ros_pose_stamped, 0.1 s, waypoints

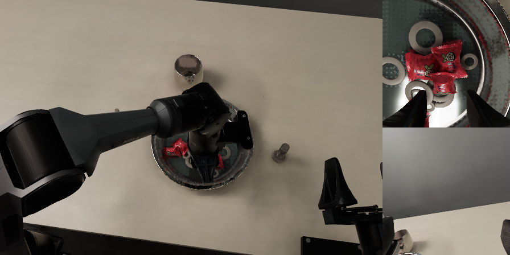R 180 -257 249, 98 20 4, 20 -93 -31, 100. L 240 -11 49, -1 0 -100, -97 -22 1, 37. Camera -13 -19 741, 42 6 -91, 13 -99 0
right_pose: {position: {x: 0.1803, y: -0.2571, z: 0.2485}, orientation: {x: -0.691, y: 0.038, z: -0.698, w: 0.185}}
right_gripper: {position: 0.0998}
left_pose: {position: {x: 0.2400, y: -0.0112, z: 0.0492}, orientation: {x: 0.782, y: -0.623, z: -0.003, w: 0.001}}
left_gripper: {position: 0.0374}

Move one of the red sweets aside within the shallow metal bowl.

right_pose: {position: {x: 0.1803, y: -0.2572, z: 0.2490}, orientation: {x: -0.691, y: 0.038, z: -0.698, w: 0.184}}
left_pose: {position: {x: 0.2417, y: -0.0122, z: 0.0360}, orientation: {x: 0.784, y: -0.621, z: -0.004, w: 0.001}}
left_gripper: {position: 0.0377}
